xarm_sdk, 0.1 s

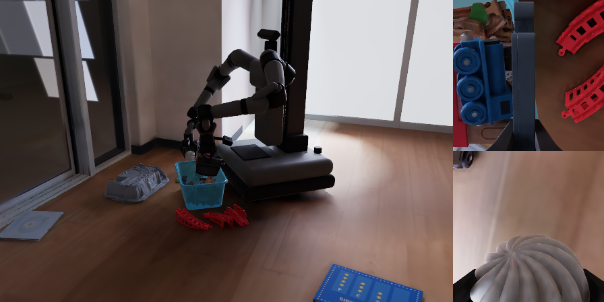R 359 -329 88, 0 18 -98, 89 -45 -9, 61. L 412 205 270, -10 -19 -98, 26 94 -21, 11. Base. Camera 887 1774 908, -32 -88 -34, -94 34 0
right.set_servo_cartesian([359.2, -329.1, 87.7, -175.0, -9.4, 62.0])
right.set_gripper_position(580)
left.set_servo_cartesian([412.5, 205.2, 270.3, -167.8, -2.7, 164.2])
left.set_gripper_position(100)
base.move(0.0, 0.0, 0.0)

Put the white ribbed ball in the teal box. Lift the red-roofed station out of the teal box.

right.set_servo_cartesian([359.4, -329.0, 87.4, -175.0, -9.4, 62.1])
right.set_gripper_position(196)
left.set_servo_cartesian([411.9, 207.4, 270.1, -167.9, -2.9, 164.4])
left.set_gripper_position(0)
